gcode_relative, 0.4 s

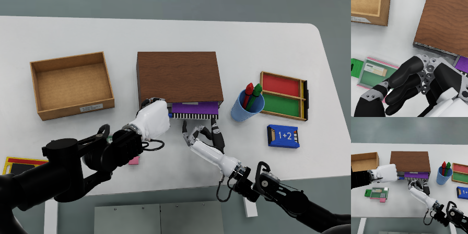R 434 -22 76, 90 6 -43, -7 100 0, 73, tips -45 107 189, -41 194 200, -49 123 148, -68 130 138, -87 137 128. L 421 133 99, 24 9 -97, 35 -94 0, 39, tips 36 108 189, 38 182 200, 43 125 148, 65 130 140, 85 134 133. Camera 136 203 911, 34 -17 -92, -4 -99 17

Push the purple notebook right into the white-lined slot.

T1 G91 G1 X0.2 Y-1.3 Z-2.0 A0.3 B-0.9 C-0.1 S78.6
T2 G91 G1 X0.0 Y0.0 Z0.0 A0.0 B0.0 C0.0 S44.4
